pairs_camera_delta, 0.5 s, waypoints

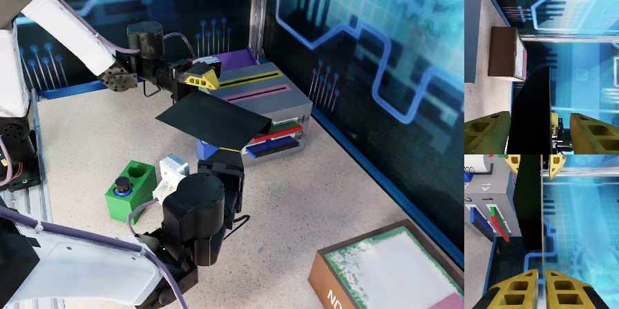R -1 5 645, 24 -65 72, 3 -74 -67, 3. L -39 -116 790, 81 42 -41, 6 -75 -66, 47. Camera 658, 3 -74 -67

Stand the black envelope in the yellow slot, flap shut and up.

R: position x=+0 y=+0 z=+0 grip=-3 | L: position x=-19 y=+2 z=-27 rotation rx=+1.2 ry=+0.0 rz=-2.8 grip=+1
